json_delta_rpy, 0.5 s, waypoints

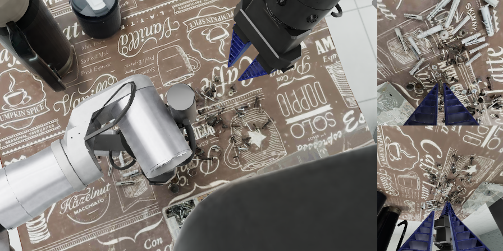R 350 -107 150, -14 38 -92, -94 -34 0, 27. L 265 41 25, 0 0 -100, 94 -33 0, 11. Camera 142 35 896, 18 -5 -98, -27 -96 0

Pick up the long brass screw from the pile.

{"right": {"position": {"x": 0.0, "y": 0.7, "z": 0.3}, "rotation": {"roll": 0.0, "pitch": -0.2, "yaw": 0.0}, "grip": 0.25}, "left": {"position": {"x": 0.5, "y": 1.2, "z": -13.2}, "rotation": {"roll": 0.0, "pitch": 0.0, "yaw": -1.1}, "grip": 0.10}}
